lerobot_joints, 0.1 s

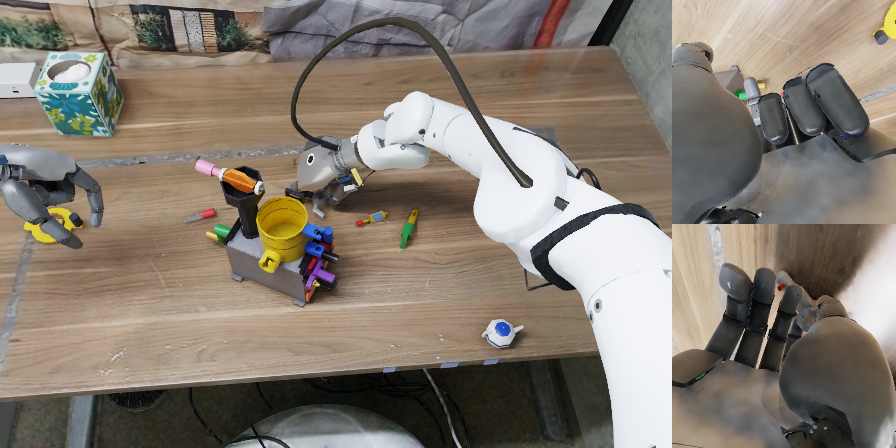R joints 24 -8 -135 -33 -24 33 -14, 644 -22 14, -16 8 -98, 52 86 -1, 24, tips -73 146 234, -74 182 232, -92 134 186, -105 129 163, -107 127 139. L joints 29 76 26 -93 -12 -18 -55, 463 317 211, -42 -15 -90, 90 -19 -39, 39, tips -74 136 220, -73 187 220, -36 153 135, -15 153 131, 1 157 123. Camera 23 -17 876, 55 -3 -84, -5 -100 0
{"right_j1.pos": 24.2, "right_j2.pos": -8.0, "right_j3.pos": -134.8, "right_j4.pos": -32.7, "right_j5.pos": -23.7, "right_j6.pos": 33.3, "right_j7.pos": -14.3, "right_grip.pos": 25, "right_thumb_x.pos": -73.3, "right_thumb_y.pos": 146.1, "right_thumb_z.pos": 233.9, "right_index_x.pos": -73.9, "right_index_y.pos": 181.6, "right_index_z.pos": 231.7, "right_middle_x.pos": -91.8, "right_middle_y.pos": 134.0, "right_middle_z.pos": 185.8, "right_ring_x.pos": -105.1, "right_ring_y.pos": 129.3, "right_ring_z.pos": 162.5, "right_little_x.pos": -107.3, "right_little_y.pos": 127.3, "right_little_z.pos": 139.0, "left_j1.pos": 29.4, "left_j2.pos": 76.2, "left_j3.pos": 26.4, "left_j4.pos": -92.8, "left_j5.pos": -12.1, "left_j6.pos": -17.5, "left_j7.pos": -55.2, "left_grip.pos": 41, "left_thumb_x.pos": -74.1, "left_thumb_y.pos": 136.1, "left_thumb_z.pos": 219.8, "left_index_x.pos": -72.6, "left_index_y.pos": 187.3, "left_index_z.pos": 220.5, "left_middle_x.pos": -35.6, "left_middle_y.pos": 153.0, "left_middle_z.pos": 135.1, "left_ring_x.pos": -15.1, "left_ring_y.pos": 153.5, "left_ring_z.pos": 130.7, "left_little_x.pos": 1.2, "left_little_y.pos": 157.3, "left_little_z.pos": 123.1}

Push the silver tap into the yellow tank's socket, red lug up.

{"right_j1.pos": 31.4, "right_j2.pos": -13.6, "right_j3.pos": -134.3, "right_j4.pos": -46.1, "right_j5.pos": -22.2, "right_j6.pos": 29.8, "right_j7.pos": -10.7, "right_grip.pos": 0, "right_thumb_x.pos": -73.3, "right_thumb_y.pos": 146.1, "right_thumb_z.pos": 233.9, "right_index_x.pos": -73.9, "right_index_y.pos": 181.3, "right_index_z.pos": 231.6, "right_middle_x.pos": -91.8, "right_middle_y.pos": 134.0, "right_middle_z.pos": 185.8, "right_ring_x.pos": -105.0, "right_ring_y.pos": 129.3, "right_ring_z.pos": 162.4, "right_little_x.pos": -107.3, "right_little_y.pos": 127.3, "right_little_z.pos": 139.0, "left_j1.pos": 36.9, "left_j2.pos": 78.3, "left_j3.pos": 23.5, "left_j4.pos": -94.7, "left_j5.pos": -13.6, "left_j6.pos": -24.6, "left_j7.pos": -45.2, "left_grip.pos": 43, "left_thumb_x.pos": -74.0, "left_thumb_y.pos": 136.4, "left_thumb_z.pos": 219.7, "left_index_x.pos": -72.4, "left_index_y.pos": 186.8, "left_index_z.pos": 220.4, "left_middle_x.pos": -35.6, "left_middle_y.pos": 153.1, "left_middle_z.pos": 134.9, "left_ring_x.pos": -15.1, "left_ring_y.pos": 153.5, "left_ring_z.pos": 130.7, "left_little_x.pos": 1.2, "left_little_y.pos": 157.2, "left_little_z.pos": 123.2}
